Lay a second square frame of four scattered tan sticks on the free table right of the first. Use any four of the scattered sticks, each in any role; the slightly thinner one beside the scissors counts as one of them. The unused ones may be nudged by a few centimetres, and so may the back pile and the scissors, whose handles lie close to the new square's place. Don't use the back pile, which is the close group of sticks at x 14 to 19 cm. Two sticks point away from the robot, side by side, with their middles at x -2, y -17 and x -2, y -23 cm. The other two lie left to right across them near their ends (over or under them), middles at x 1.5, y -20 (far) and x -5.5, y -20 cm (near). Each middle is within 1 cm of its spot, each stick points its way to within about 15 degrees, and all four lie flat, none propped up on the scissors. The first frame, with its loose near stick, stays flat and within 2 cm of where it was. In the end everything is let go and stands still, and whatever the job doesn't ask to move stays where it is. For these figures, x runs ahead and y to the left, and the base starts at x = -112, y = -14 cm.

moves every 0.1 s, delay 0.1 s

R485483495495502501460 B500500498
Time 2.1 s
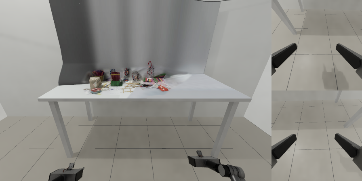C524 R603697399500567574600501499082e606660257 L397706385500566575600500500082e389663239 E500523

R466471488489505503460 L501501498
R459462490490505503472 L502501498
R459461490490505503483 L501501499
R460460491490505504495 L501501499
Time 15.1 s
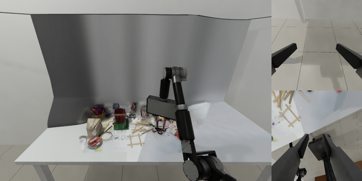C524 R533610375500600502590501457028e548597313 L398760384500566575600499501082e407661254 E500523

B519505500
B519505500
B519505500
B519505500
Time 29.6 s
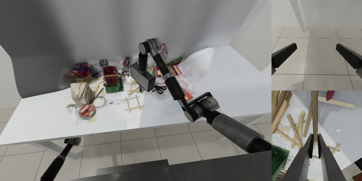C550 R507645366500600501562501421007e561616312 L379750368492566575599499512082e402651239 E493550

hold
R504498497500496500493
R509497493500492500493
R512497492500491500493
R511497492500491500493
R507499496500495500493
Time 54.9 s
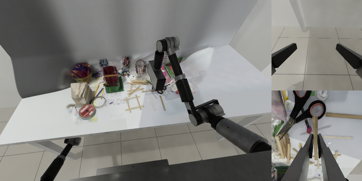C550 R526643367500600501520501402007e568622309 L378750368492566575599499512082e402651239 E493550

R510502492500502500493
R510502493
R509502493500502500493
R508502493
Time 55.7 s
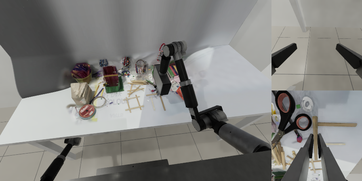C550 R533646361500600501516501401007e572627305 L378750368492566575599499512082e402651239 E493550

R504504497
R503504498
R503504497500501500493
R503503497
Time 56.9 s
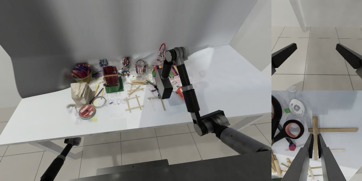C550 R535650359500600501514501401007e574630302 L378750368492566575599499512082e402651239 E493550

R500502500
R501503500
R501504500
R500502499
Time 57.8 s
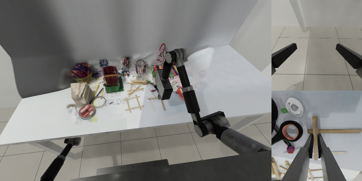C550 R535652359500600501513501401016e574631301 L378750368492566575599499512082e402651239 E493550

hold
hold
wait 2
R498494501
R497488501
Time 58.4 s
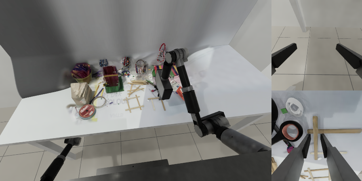C550 R535651359500600500513500401020e573630302 L378750368492566575599499512082e402651239 E493550

R486483505500494500500
R475481509500487500500
R479487508500488500500
R486494506500492500500
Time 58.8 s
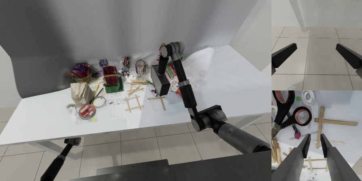C550 R528644362500600501527501404020e570625306 L378750368492566575599499512082e402651239 E493550

R487496505500494500500
R487496504500494500500
R487496504500493500500
R489497504500494500500
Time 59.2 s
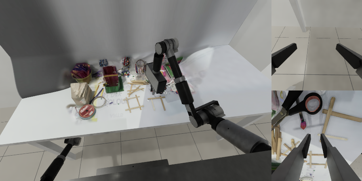C550 R522643364500600500536500407020e567622309 L378750368492566575599499512082e402651239 E493550

R489498504500494500500
R487498504500494500500
R487498504500494500500
R487498504501493500500
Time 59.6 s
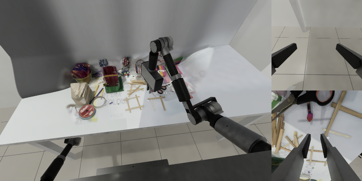C550 R518643366500600500543500410020e565619311 L378750368492566575599499512082e402651239 E493550

R487498505501493500500
R489498504500494500500
R489499503500494500500
R487499504500494500500
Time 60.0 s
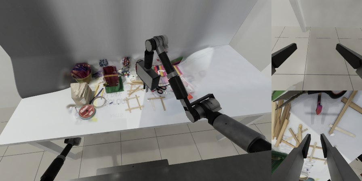C550 R512642368500600501553501415020e562616312 L378750368492566575599499512082e402651239 E493550

R487499505500494500500
R487499505500493500500
R487500504500493500500
R489500503500494500500
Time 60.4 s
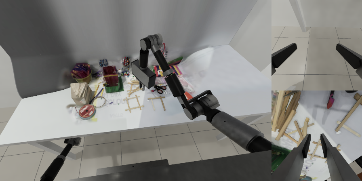C550 R506642370500600501562501421020e559612314 L378750368492566575599499512082e402651239 E493550

R490500503500495500500
R490500504500495500500
R491500503500495500500
R492501502500496500500
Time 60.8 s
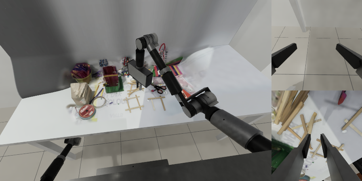C550 R502642371500600501568501426020e557610315 L378750368492566575599499512082e402651239 E493550

R493501503500497500500
R493500503500497500500
R494500502500497500500
R495500501500497500500
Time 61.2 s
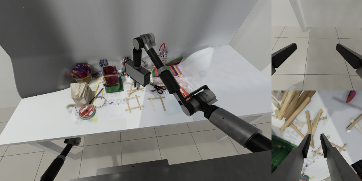C550 R500643372500600501571501429020e555608315 L378750368492566575599499512082e402651239 E493550

R495500501500497500500
R495500502
R496501501500498500500
R497501501
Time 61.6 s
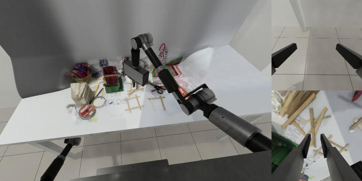C550 R497643373500600501574501432020e554606316 L378750368492566575599499512082e402651239 E493550

R497501501500498500500
R496501501
R497501501500498500500
R497501501
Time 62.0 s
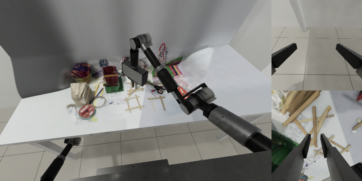C550 R496644373500600501575501434020e553606316 L378750368492566575599499512082e402651239 E493550

R498503501
R499503500
R500503500
R500503500
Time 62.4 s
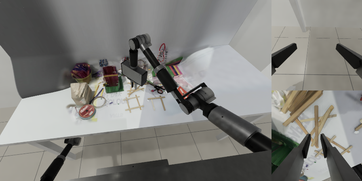C550 R495645374499600501576501435020e553605316 L378750368492566575599499512082e402651239 E493550

R500503500
hold
hold
hold
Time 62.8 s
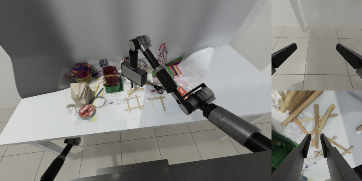C550 R495645374499600501576501435020e553606316 L378750368492566575599499512082e402651239 E493550

hold
R502504500500498500500
R504508501500497500500
R504510501
R502510500
R500508500
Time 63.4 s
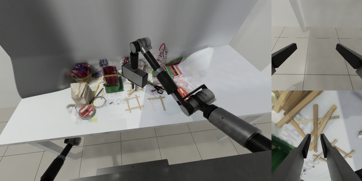C550 R496649374499600501577501437020e554608315 L378750368492566575599499512082e402651239 E493550

R500506500
R500504500
R500502500
R500501500500500500479
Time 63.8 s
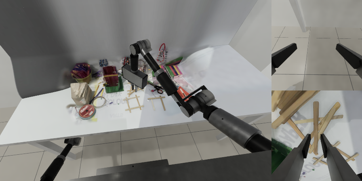C550 R496651374499600501577501437020e554608315 L378750368492566575599499512082e402651239 E493550

R500501500500500500479
R500500500500500500493
R500500500500500500493
R500500500500500500493
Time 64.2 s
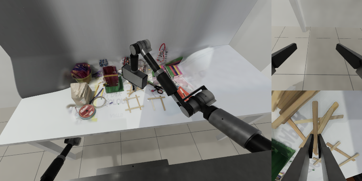C550 R496651374499600501578501437007e554608315 L378750368492566575599499512082e402651239 E493550

R500495500
R500490500
R500482500
R500476500
R500485501
R500496501
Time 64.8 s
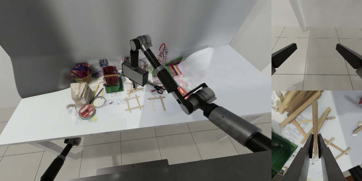C550 R497644374500600501578501437007e554606316 L378750368492566575599499512082e402651239 E493550

hold
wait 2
R504499496500502500493
R508498492500505500493
R510498492500506500493
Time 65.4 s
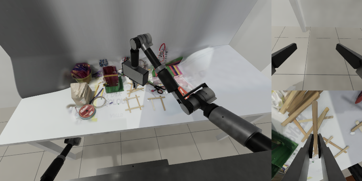C550 R498643372500600501575501434007e555607316 L378750368492566575599499512082e402651239 E493550

R511498492500506500493
R511498492500506500493
R509499492500505500493
R509499492500505500493
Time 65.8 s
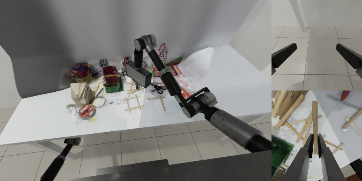C550 R502642368500600501569501428007e557611314 L378750368492566575599499512082e402651239 E493550

R510500492500506500493
R510500492500506500493
R511500491500506500493
R511500491500505500493
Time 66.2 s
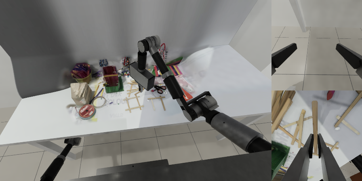C550 R507642364500600501562501422007e559615312 L378750368492566575599499512082e402651239 E493550

R510500492500505500493
R509500492500506500493
R510501491500506500493
R511501491500505500493
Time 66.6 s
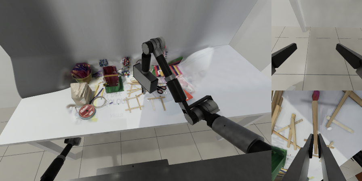C550 R511642361500600501555500417007e562619309 L378750368492566575599499512082e402651239 E493550

R511501492500505500493
R510501492500506500493
R510501492500506500493
R510501492500506500493e510507497
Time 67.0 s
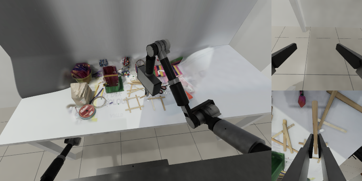C550 R516643357500600501548500412007e564622307 L378750368492566575599499512082e402651239 E493550

R510501491500506500493e511507498
R511502492500505500493
R511502492500505500493
R511501491500506500493
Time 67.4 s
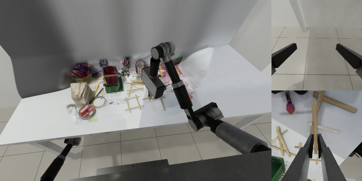C550 R520643353500600500540500408007e567625305 L378750368492566575599499512082e402651239 E493550

R510501491500506500493
R510502492500505500493
R510503492500505500493
R510504491500506500493
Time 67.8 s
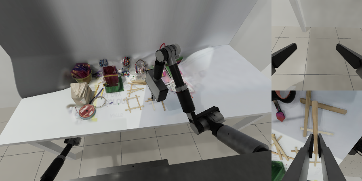C550 R524644350500600500533500406007e569628303 L378750368492566575599499512082e402651239 E493550

R510503491500506500493
R509503492500505500493
R509503493500505500493
R506502495500504500493
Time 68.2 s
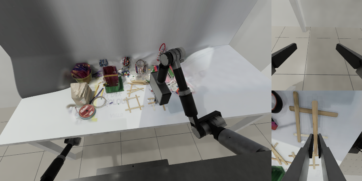C550 R529645346500600501524500403007e571632299 L378750368492566575599499512082e402651239 E493550

R505503496500503500493
R506504495500503500493e508504497
R506504495500503500493e508504497
R506503497500503500493
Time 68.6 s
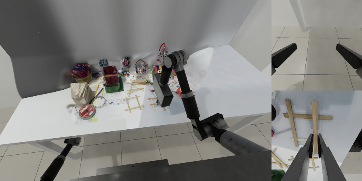C550 R531646344500600501519501402007e573633297 L378750368492566575599499512082e402651239 E493550

R504503497500503500493
R504503497
R504503497500502500493
R503502497
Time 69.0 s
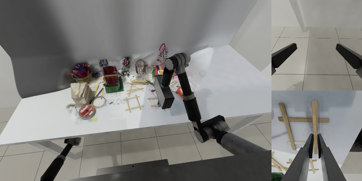C550 R533648342500600501516501401007e575635296 L378750368492566575599499512082e402651239 E493550

R503502497500502500493
R502501499
R501502499
R501503499
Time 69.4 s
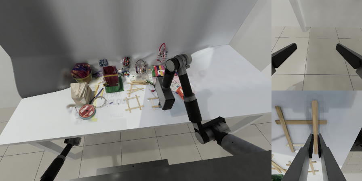C550 R533649341500600500514500401007e575636294 L378750368492566575599499512082e402651239 E493550

R501504499
R501504499
R501503499
R502503499
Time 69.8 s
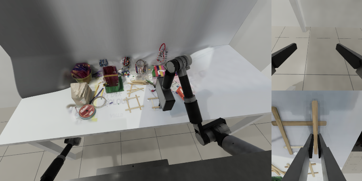C550 R534650341500600500514500401007e576637294 L378750368492566575599499512082e402651239 E493550

R501502499
R500502500
R500503500
R500504500
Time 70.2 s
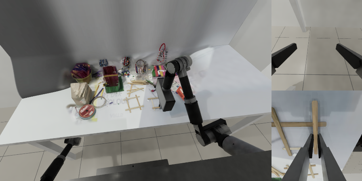C550 R534651341500600500513500401007e576637293 L378750368492566575599499512082e402651239 E493550

R500503500
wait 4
R499499500
R497498499
R496498499
R497499500
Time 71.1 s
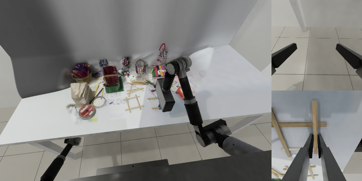C550 R533651341500600501513501401007e576637292 L378750368492566575599499512082e402651239 E493550

R498500500
R497501499
R496501499
R498500500
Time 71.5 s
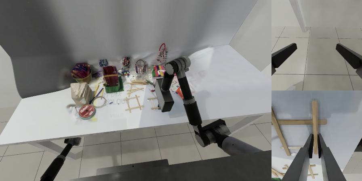C550 R532652341500600501513501401007e575637292 L378750368492566575599499512082e402651239 E493550

hold
hold
hold
R499500500500500500514
R500500500500500500512
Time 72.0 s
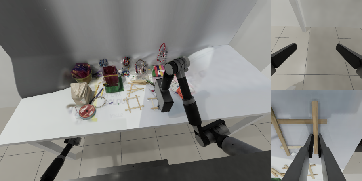C550 R532652341500600501513501401012e575637292 L378750368492566575599499512082e402651239 E493550

hold
hold
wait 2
R500493499500500500504
R500486499
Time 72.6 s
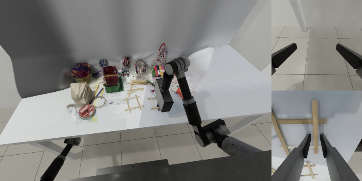C550 R532651340500600500513500401020e575637293 L378750368492566575599499512082e402651239 E493550

R502473499500500500540
R503462498500500500540
R507454496501500501532
R511449493501500501519
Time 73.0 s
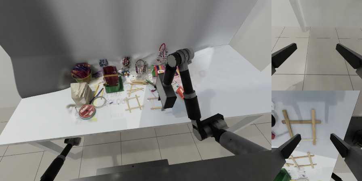C550 R534636338501600500513500401077e572631300 L378750368492566575599499512082e402651239 E493550

R515450490
R519452487
R511473494
R501493501
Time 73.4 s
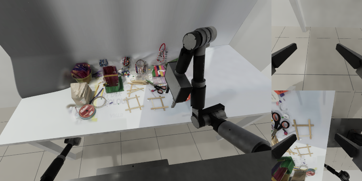C550 R540618334500600501513501401081e570623308 L378750368492566575599499512082e402651239 E493550

hold
hold
hold
hold
